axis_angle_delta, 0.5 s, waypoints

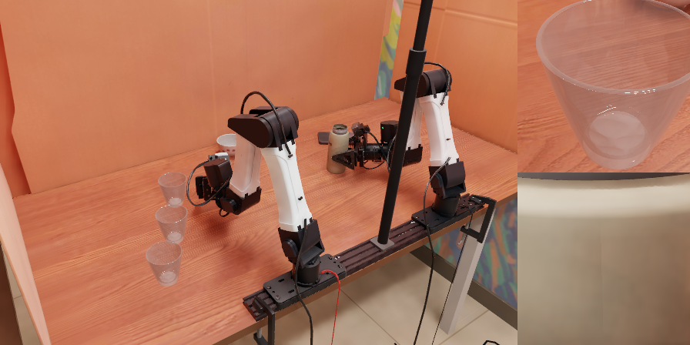R 376 -173 72, 75 65 -15, 65 -76 -2, 91. L 423 257 76, 90 -33 -30, -35 -94 -1, 91. Camera -588 741 782, 73 -45 -52, -53 -85 0

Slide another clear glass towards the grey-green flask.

right position: 0.0 0.0 -0.1; gripper: 9.1
left position: 7.9 -3.4 -3.7; rotation: -0.51 -0.85 -0.13 3.4; gripper: 9.1
